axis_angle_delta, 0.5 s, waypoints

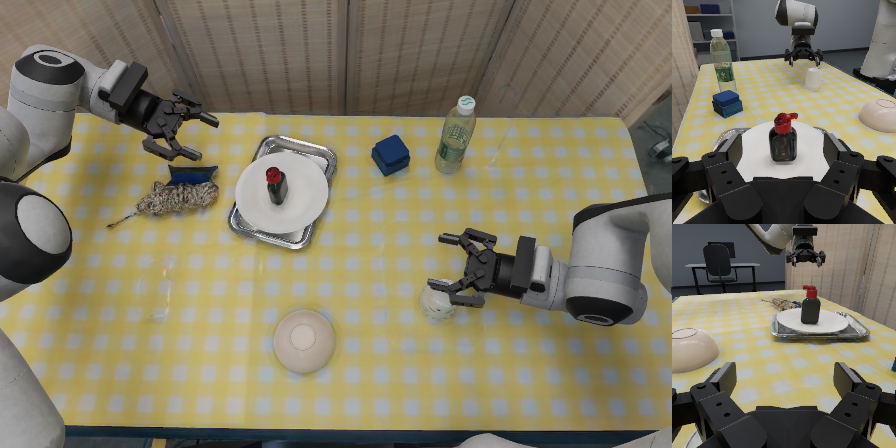R 390 -220 110, 33 92 -21, 94 -33 0, 85. L 629 221 175, -32 -90 -31, -94 33 0, 72. Camera 126 -22 898, 40 -1 -92, -3 -100 0

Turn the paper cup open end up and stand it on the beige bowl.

right position: -6.5 -6.5 -0.1; rotation: 0.94 -0.27 -0.19 3.6
left position: 0.0 0.0 0.0; rotation: 0.22 -0.91 0.36 0.1
